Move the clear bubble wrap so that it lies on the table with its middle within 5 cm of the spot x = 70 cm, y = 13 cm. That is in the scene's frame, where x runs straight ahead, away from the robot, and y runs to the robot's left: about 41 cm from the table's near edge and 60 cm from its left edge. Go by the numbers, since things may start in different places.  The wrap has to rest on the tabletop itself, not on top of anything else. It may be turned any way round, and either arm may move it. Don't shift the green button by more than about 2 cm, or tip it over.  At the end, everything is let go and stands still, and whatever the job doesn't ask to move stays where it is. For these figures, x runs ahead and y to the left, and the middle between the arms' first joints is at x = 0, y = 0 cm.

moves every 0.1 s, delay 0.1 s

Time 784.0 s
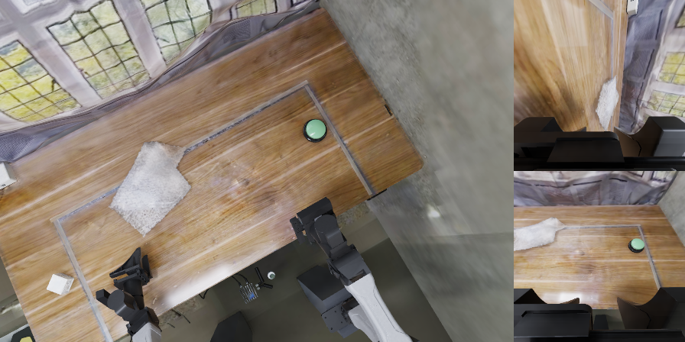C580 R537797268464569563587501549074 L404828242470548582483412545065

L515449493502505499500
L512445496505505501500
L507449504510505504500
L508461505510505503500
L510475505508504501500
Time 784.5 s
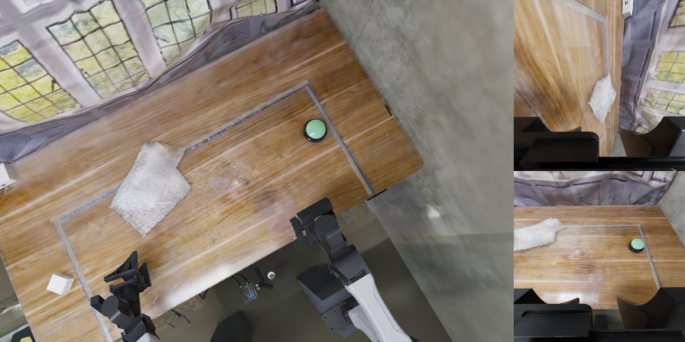C580 R537797268464569563587501549074 L406819239471552581482415549075

L510481505507504500500
L510484504506504500500
L511486503505504499500
L512488502505504498500
L512488502504504498500
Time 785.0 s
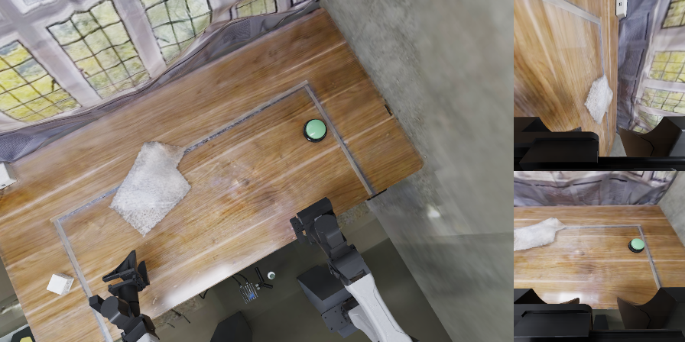C580 R537797268464569563587501549074 L405818240470549582485413547075

L512489502504504498500
L513489502504504498500
L513489502504504498500
L513489502504504498500
L513489502504504498500
L513489502504504498500
L512490501503504498500
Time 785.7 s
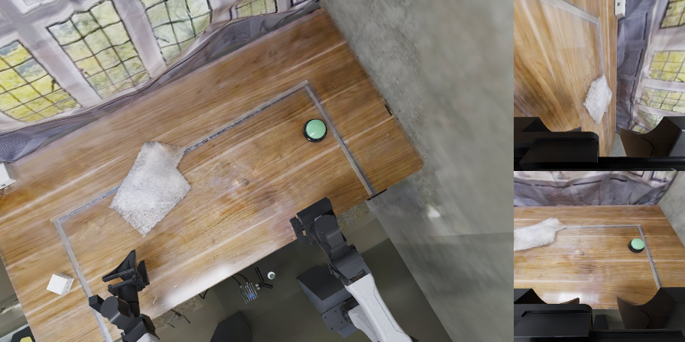C580 R537797268464569563587501549074 L405817240471548583485412546075

L510491500503503498500
L507492499502502498500
L506493499
L506493499
L506493499
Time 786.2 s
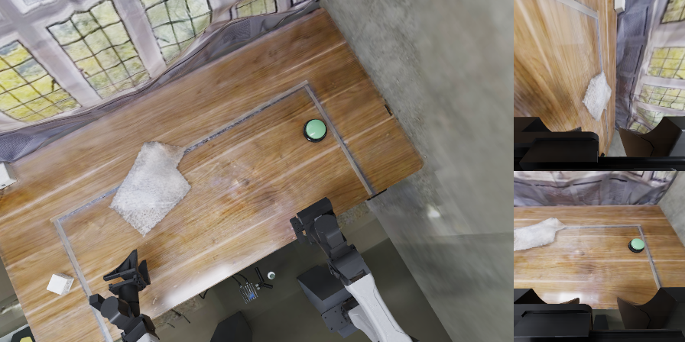C580 R537797268464569563587501549074 L407816240474547584486412545075

L505493499
L505493499
L505493499
L505493499
L505493499
L504494499
L503496499
L502499499
hold
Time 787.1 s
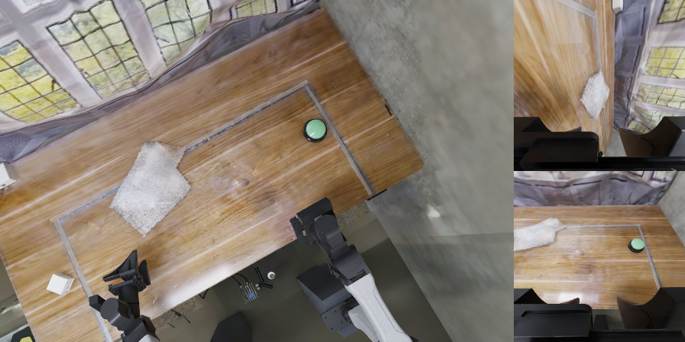C580 R537797268464569563587501549074 L407814240474546585485411544075

hold
hold
hold
hold
hold
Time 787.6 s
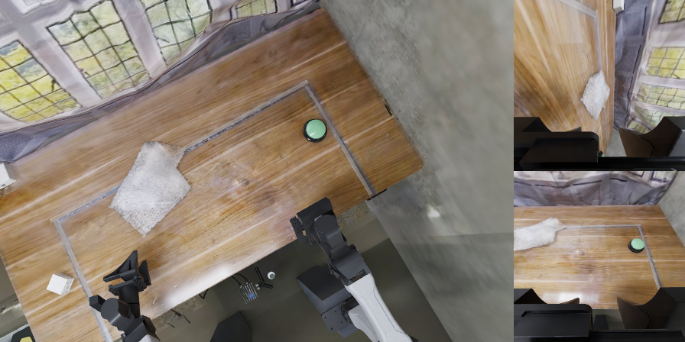C580 R537797268464569563587501549074 L407815240474547585485412544075

hold
hold
hold
hold
hold
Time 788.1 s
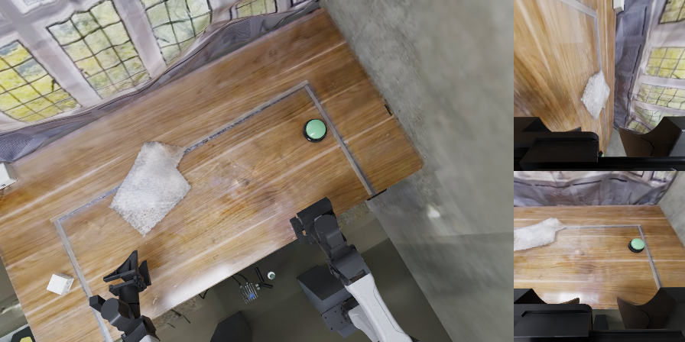C580 R537797268464569563587501549074 L407815240474547585485412544075

hold
hold
hold
hold
hold
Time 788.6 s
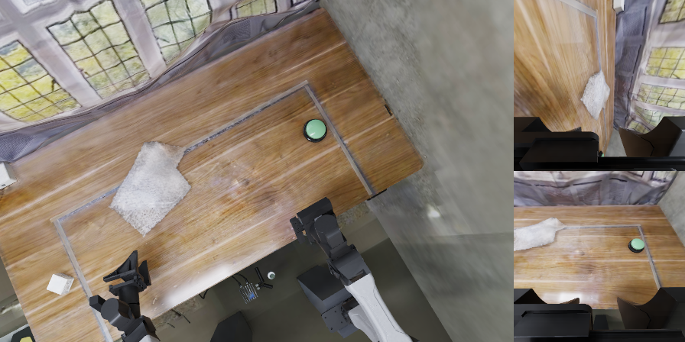C580 R537797268464569563587501549074 L407815240474547585485412544075

done
